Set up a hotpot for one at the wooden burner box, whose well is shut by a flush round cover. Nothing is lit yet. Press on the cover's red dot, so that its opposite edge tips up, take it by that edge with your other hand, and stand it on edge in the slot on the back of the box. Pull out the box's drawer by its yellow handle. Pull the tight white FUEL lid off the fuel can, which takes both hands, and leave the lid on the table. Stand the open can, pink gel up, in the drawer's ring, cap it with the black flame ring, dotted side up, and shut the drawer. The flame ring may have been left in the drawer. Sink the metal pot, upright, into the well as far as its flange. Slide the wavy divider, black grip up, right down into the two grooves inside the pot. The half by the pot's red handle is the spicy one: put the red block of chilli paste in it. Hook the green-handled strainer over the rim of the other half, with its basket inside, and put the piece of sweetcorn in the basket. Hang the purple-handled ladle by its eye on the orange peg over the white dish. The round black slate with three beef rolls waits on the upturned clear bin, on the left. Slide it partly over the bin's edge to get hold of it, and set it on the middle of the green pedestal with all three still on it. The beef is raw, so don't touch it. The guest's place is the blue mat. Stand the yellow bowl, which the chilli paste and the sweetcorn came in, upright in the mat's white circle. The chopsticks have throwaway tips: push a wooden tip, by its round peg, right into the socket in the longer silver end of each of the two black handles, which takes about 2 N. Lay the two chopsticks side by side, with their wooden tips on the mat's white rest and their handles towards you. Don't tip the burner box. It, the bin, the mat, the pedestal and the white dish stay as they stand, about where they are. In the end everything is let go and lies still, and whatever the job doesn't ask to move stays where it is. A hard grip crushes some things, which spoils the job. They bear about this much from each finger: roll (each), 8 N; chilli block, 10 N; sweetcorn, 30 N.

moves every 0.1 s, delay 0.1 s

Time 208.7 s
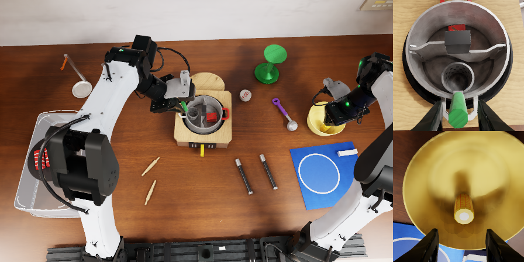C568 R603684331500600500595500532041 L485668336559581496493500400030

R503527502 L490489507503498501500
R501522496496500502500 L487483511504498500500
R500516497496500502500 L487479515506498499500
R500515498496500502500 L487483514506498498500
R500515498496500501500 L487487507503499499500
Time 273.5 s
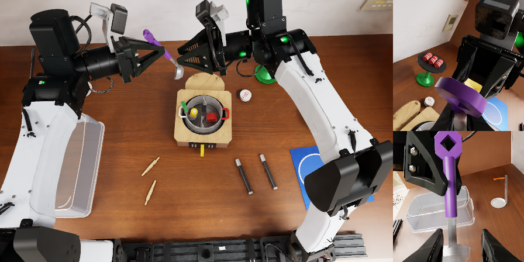C568 R486613341402521497502524597034 L478607340590517541544453423011

R532488498514502498500 L492503501500497501490
R532499493510503494500 L483507503500493503490
R535506493510505491500 L476511503500490505490
R529500497512505493500 L477509503501491504490
R530504494509505491500 L472513503502489506490
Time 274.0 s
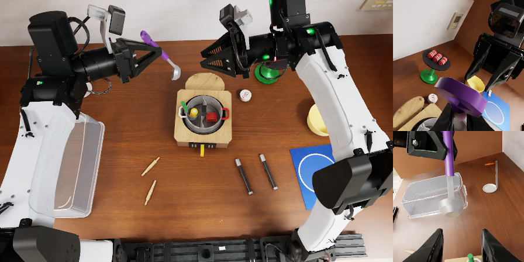C568 R499617341404528502508521598034 L475609341588519544548452426011

R533512490504506489500 L469515503502488507490
R538519490503507487500 L464519504502485508490
R532514493504506489500 L470515503502488507490
R532513492504505489500 L470518503501488507490
R534515489503505488500 L467522504500487508490
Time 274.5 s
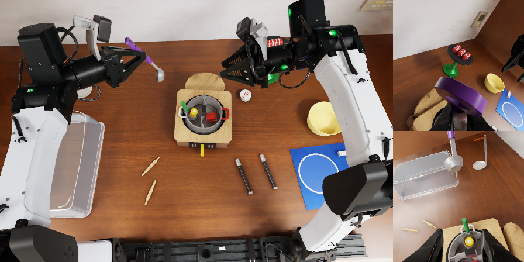C568 R510624338409541507517521596034 L465616343579526555560454435011

R539518488502506487500 L462528505498485509490
R531512491503505489500 L470521503499488508490
R532513492504505489500 L469520503499487508490
R535516491504505488500 L467523502499486508490
R541519490503507486500 L461527503498484509490
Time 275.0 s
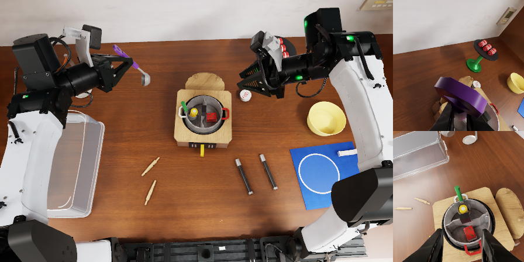C568 R522631336417554513527519594034 L455625346568534565573456447011

R542520489503507485500 L459525503499484510490
R542520487502507485500 L458523504499484511490
R542521486501507484500 L458525504499484511490
R530514489501504488500 L469518502500488508490
R530514489501504488500 L468521502499488508490
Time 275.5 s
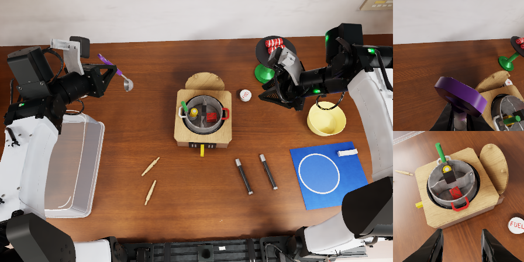C568 R538640333429567520539514591034 L442635348551543574585461464011

R534517488501505488500 L465524503498487508490
R540521486500506486500 L459529503497484509490
R542521486500507485500 L457534504496483510490
R542522487500506485500 L456537504495483510490
R543521488501506484500 L455538504494483509490
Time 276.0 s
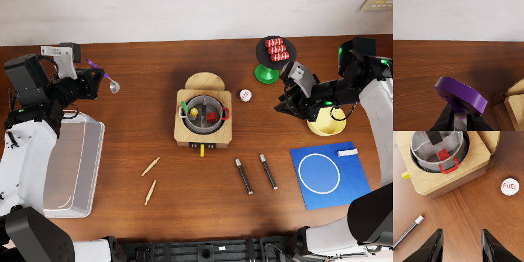C568 R551649329441578521547512587034 L430642350535548581593469479011

R543522488501506484500 L454537504495483510490
R543522488501506484500 L454537503495482510490
R542521487501506484500 L456537502494482510490
R542522488500506484500 L455536501494482509490
R542522488500506484500 L454534501495482509490
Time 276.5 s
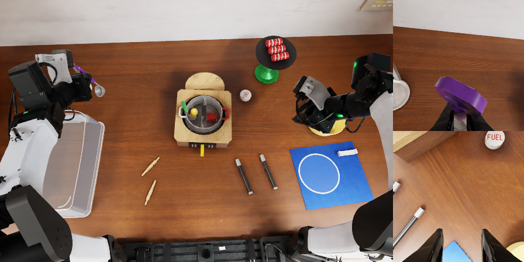C568 R566659325457587525556504583034 L417653354513554583598478499011

R543523489500506484500 L453534501495482509490
R531515490500504488500 L465527498496486507490
R532515490500504488500 L466524499496486507490
R535516492501504486500 L463521502498485508490
R539519490501506485500 L460522505498484508490
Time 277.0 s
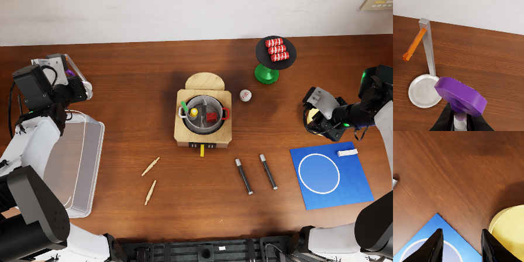C568 R579667323473593526562496579034 L405661357494557582598488515011

R530514490500504488500 L466518502498487506490
R525512491500503490500 L468513502499487506490
R523511495501502490500 L468506505501488507490
R522512495501503491500 L469506506501488506490
R518511494500502492500 L472505504500490505490
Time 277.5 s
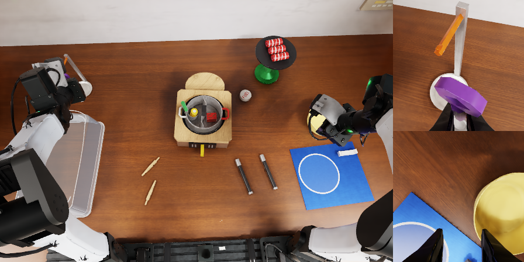C568 R589674322486595528564487575034 L397669359481558579596495527011

R514510496500502494500 L478502505501492504490
R510509499501501496500 L482499506501494503490
R508509500501501497500 L485499506502495503490
R507511499 L488500506501495502490
R507513499500501498500 L489501506501496502490
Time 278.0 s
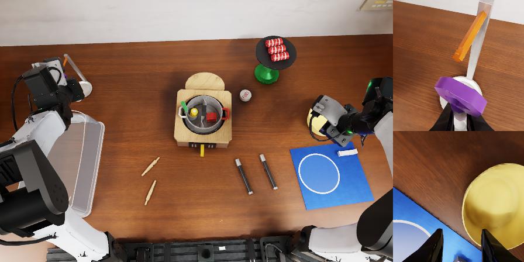C568 R593676324492595531564481574034 L393672361475558577595498532011

R507514500 L491501508501496502490
R505513498 L493500506501497502490
R505510496 L493498505501497502490
R504508495 L493496503502497502490
R504507495 L493495503502498501490
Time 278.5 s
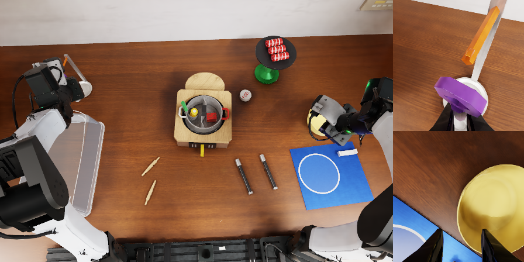C568 R593678325492594532564480574034 L391674362473559576594499534011

R504507495 L494496503502498501490
R504507495 L495496503
R504506496 L496497502
R503504498 L497498501
R502502499 L498499500
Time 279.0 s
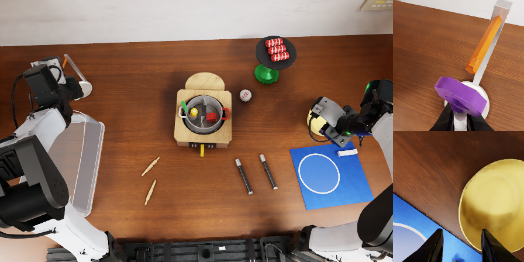C568 R594679324493595531565480574034 L391673363472558577594499535011

hold
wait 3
L500500502
L501500503500499501490
L501499505
L501498506501498501490
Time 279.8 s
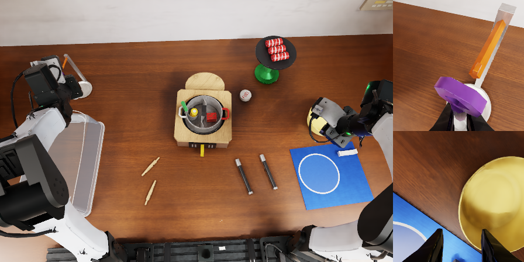C568 R595679324493595531565481574034 L390673363471557577593500536011

L502498505
L503499503
L502500502
L502499502
L502499501
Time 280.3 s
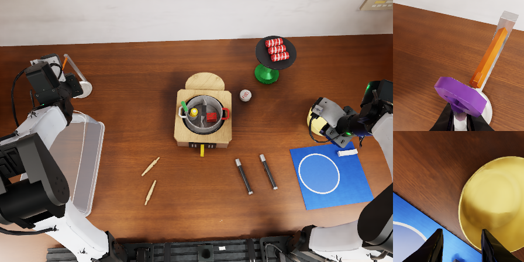C568 R595679324493595531565481574034 L389672364469556577593500538011

L503500501
L503500501
L502500500
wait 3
L500500502
L501500504
L501500506
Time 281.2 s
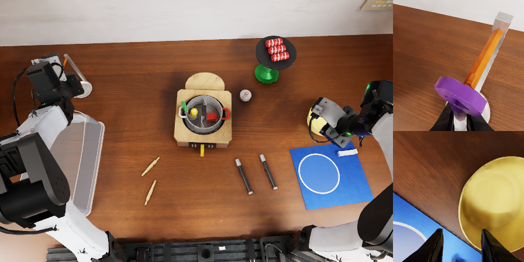C568 R595679324493595531565481574034 L390672365469556577593500537011

L501500507
L501501505
L501502502
L501503500
L501503500
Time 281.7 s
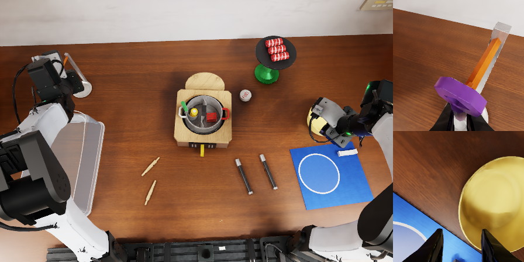C568 R595679324493595531565481574034 L390671367469555577593500537011

L501503500
L501503500
L501502500
L501502500
hold
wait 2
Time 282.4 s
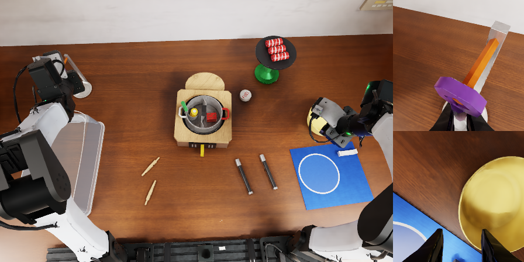C568 R595679324493595531565481574034 L390672367469556577593500537011

L501500503500502501490
L501499506500504501490
L502499507500505501490
L502500505500504501490
L503502504499504501490
L503502504499503500490
